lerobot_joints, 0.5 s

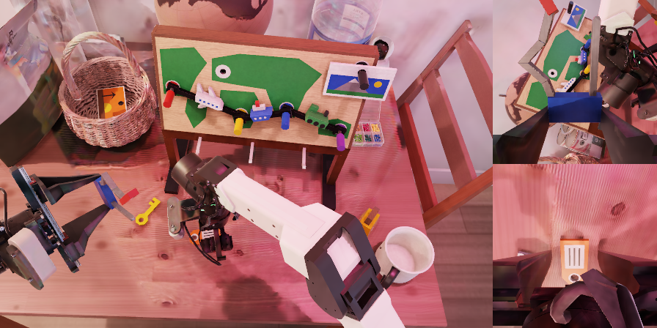R joints 45 139 118 -66 -2 -53, 333 44 18, 0 7 -100, -99 -16 -1, 55. L joints 8 48 41 -5 57 69, 275 196 312, 64 -76 -12, -47 -26 -85, 48. Camera 0 4 849, 52 -3 -85, -1 -100 3
{"right_j1.pos": 45.3, "right_j2.pos": 139.3, "right_j3.pos": 118.3, "right_j4.pos": -65.8, "right_j5.pos": -1.7, "right_j6.pos": -53.5, "right_grip.pos": 63, "left_j1.pos": 8.5, "left_j2.pos": 48.0, "left_j3.pos": 41.4, "left_j4.pos": -4.9, "left_j5.pos": 57.5, "left_j6.pos": 69.0, "left_grip.pos": 54}

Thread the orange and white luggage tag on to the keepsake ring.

{"right_j1.pos": 45.3, "right_j2.pos": 139.5, "right_j3.pos": 117.2, "right_j4.pos": -64.7, "right_j5.pos": -1.8, "right_j6.pos": -53.6, "right_grip.pos": 60, "left_j1.pos": 8.5, "left_j2.pos": 48.0, "left_j3.pos": 41.4, "left_j4.pos": -4.9, "left_j5.pos": 57.5, "left_j6.pos": 69.0, "left_grip.pos": 6}
